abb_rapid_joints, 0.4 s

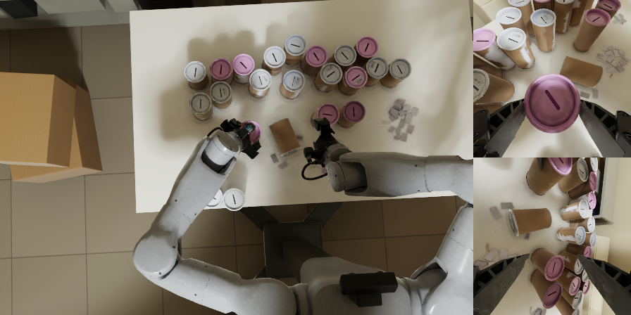R joints 22 -70 -42 -115 76 44 -21, 439 7 172, 59 18 -79, 79 7 61, 82. L joints 18 -23 1 -99 -61 41 -21, 450 208 119, 32 -37 -87, -76 -65 0, 69. Camera 253 253 1490, 9 0 -100, -6 -100 0
T_ROB_R: MoveAbsJ [21.9,-69.7,-41.8,-115.0,76.0,43.5,-20.8], vmax, fine, tool0;
T_ROB_R: g_MoveTo 81.8;
T_ROB_L: MoveAbsJ [18.3,-22.7,1.4,-99.4,-60.8,41.1,-20.7], vmax, fine, tool0;
T_ROB_L: g_MoveTo 69.2;

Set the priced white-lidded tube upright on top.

T_ROB_R: MoveAbsJ [29.8,-83.1,-53.9,-118.6,57.6,40.0,-14.2], vmax, fine, tool0;
T_ROB_R: g_MoveTo 82.6;
T_ROB_L: g_MoveTo 58.5;
